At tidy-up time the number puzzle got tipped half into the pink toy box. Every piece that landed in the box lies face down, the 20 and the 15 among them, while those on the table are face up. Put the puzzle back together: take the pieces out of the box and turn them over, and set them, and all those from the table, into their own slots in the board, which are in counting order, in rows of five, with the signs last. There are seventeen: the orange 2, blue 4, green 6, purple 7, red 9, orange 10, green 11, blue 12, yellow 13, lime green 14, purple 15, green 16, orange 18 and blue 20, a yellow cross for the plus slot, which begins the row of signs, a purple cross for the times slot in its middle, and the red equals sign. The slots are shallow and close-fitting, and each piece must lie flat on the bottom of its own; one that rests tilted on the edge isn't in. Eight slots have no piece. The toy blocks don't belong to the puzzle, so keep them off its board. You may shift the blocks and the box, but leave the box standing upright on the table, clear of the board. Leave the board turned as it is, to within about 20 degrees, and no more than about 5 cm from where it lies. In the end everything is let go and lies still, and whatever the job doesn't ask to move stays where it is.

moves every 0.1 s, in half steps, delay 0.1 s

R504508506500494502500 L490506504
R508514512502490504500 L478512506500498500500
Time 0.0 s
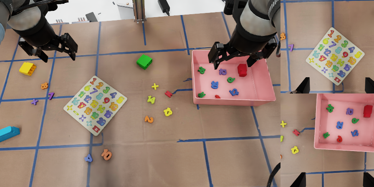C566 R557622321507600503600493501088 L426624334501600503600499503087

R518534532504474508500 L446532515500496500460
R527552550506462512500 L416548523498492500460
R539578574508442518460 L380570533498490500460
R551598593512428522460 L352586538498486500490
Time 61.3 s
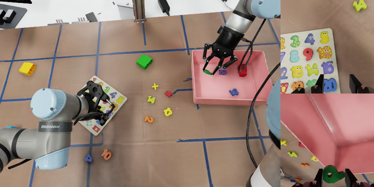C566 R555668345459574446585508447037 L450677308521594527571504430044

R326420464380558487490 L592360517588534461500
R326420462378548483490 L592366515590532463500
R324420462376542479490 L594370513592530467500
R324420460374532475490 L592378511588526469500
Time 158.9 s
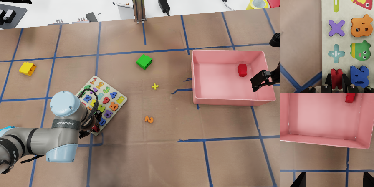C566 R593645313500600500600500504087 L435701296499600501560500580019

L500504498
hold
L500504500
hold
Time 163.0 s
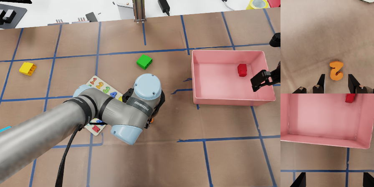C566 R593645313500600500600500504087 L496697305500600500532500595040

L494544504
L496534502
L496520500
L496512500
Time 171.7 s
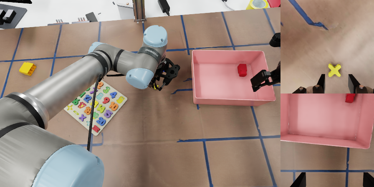C566 R593645313500600500600500504087 L503695348500600500439500421040

hold
hold
hold
hold
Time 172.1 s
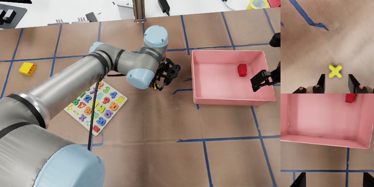C566 R593645313500600500600500504087 L503695348500600500439500420040

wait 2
L500518500
L502536500
L502550500
L502558498
L502548498
L500534498
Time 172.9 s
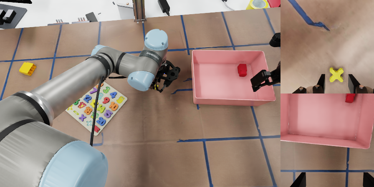C566 R593645313500600500600500504087 L504700348500600500439500420040

L500522498
L500512498
L500506500500500500460
L500502500500500500460
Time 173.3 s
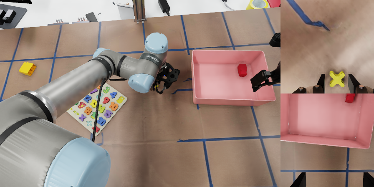C566 R593645313500600500600500504087 L504703348500600500439500421040

L500502500500500500460
hold
L500500500500500500472
L500500498500500500475
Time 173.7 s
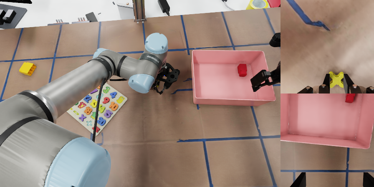C566 R593645313500600500600500504087 L504703348500600500439500421024

L500500498500500500475
L498488498500500500475
L498476498
L470462492498494500490
L444448485500488500490
L396444477500476500490
L358450466500468500490
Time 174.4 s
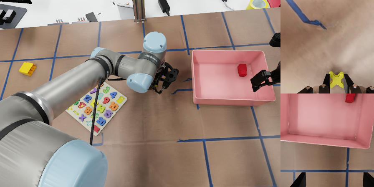C566 R593645313500600500600500504087 L501700347500600500441500419024

L326458458500462500490
L309468454502458500490
L297476450502456500490
L293482448502454500490
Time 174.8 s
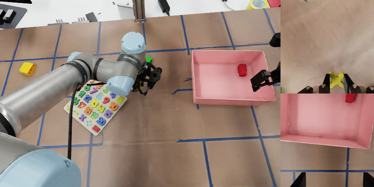C566 R593645313500600500600500504087 L482696342500600499453499412024

L291486448502454500490
L289490448502452500490
L289494448502452500490
L289496448502452500490
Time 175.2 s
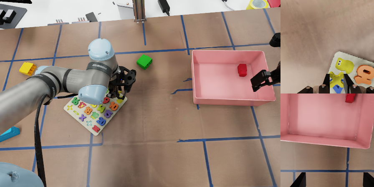C566 R593645313500600500600500504087 L457695336500600500471500404024

L289500446502452500490
L289502446502454500490
L293506448500454500490
L297508448500456500490
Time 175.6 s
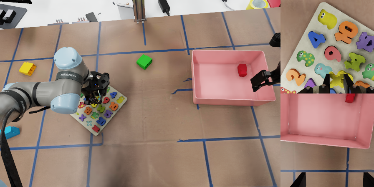C566 R593645313500600500600500504087 L431695329500600500491500400024

L321514454500460500490
L342520460502466500490
L384524471502474500490
L420528481502482500490
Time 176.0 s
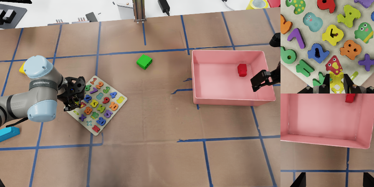C566 R593645313500600500600500504087 L409697324500600500508500400024

L452520489502490500490
L474514496
L486508498
L494504500
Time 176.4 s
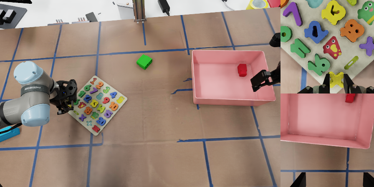C566 R593645313500600500600500504087 L402700322500600500513500401024

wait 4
L496500502
L494502504
L494506504
L496508504
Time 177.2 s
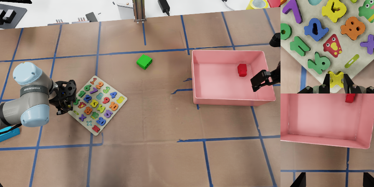C566 R593645313500600500600500504087 L401700322500600501513501401024

L498508504
L498506502
L500506502
L500504502
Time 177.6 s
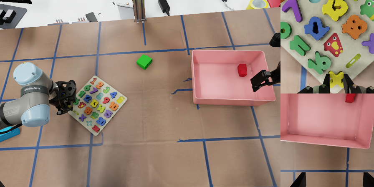C566 R593645313500600500600500504087 L400701322500600501513501401024

hold
L500504500
hold
hold
L500504500
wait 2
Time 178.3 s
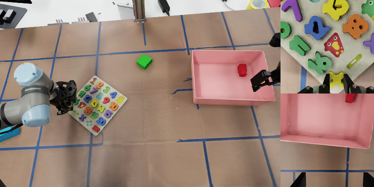C566 R593645313500600500600500504087 L400702322500600501513501401024

hold
hold
hold
L500500500500500500514
L500500500500500500506
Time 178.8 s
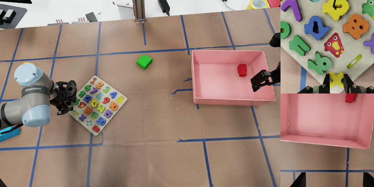C566 R593645313500600500600500504087 L400702322500600501513501401024

L500498500500500500506
L500498500500500500506
L502484500
L502472500
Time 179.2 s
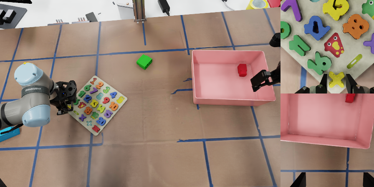C566 R593645313500600500600500504087 L400702322500600501513501401031

L514432502500500500540
L528398508500500500540
L546358511500500500540
L560328515500500500540
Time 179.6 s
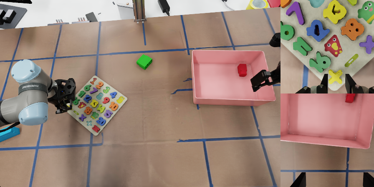C566 R593645313500600500600500504087 L402696323500600500513500401036

L570310515500500500540
L576300515500500500530
L574314513500500500517
L568332511500500500517
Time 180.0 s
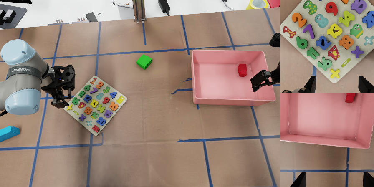C566 R593645313500600500600500504087 L409675325500600500514500401075

L556370509500500500507
L544402507
L528438504
L518462504
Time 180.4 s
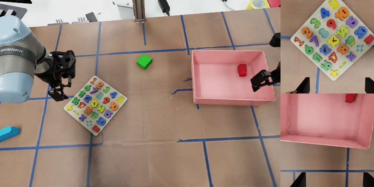C566 R593645313500600500600500504087 L416659326500600500514500401087

L510478502
L504488502
L502492502
L502494500
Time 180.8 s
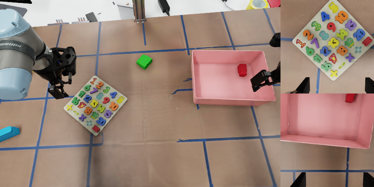C566 R593645313500600500600500504087 L418655326500600500514500401087

L500496500
hold
hold
hold
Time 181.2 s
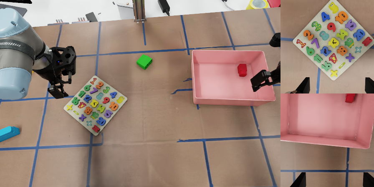C566 R593645313500600500600500504087 L418655326500600500514500401087

hold
hold
hold
hold
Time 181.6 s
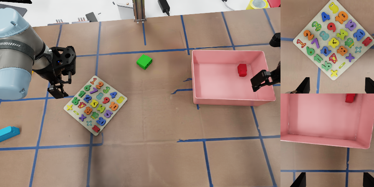C566 R593645313500600500600500504087 L418655326500600500514500401087

hold
hold
hold
hold
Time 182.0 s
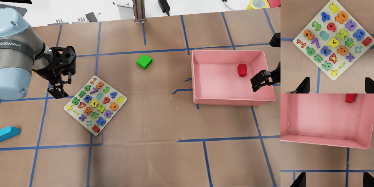C566 R593645313500600500600500504087 L418655326500600500513500401087

hold
hold
hold
hold
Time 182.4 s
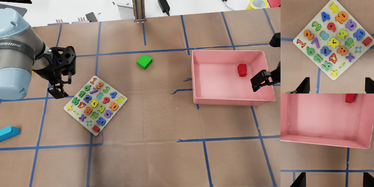C566 R593645313500600500600500504087 L418655326500600500513500401087

done
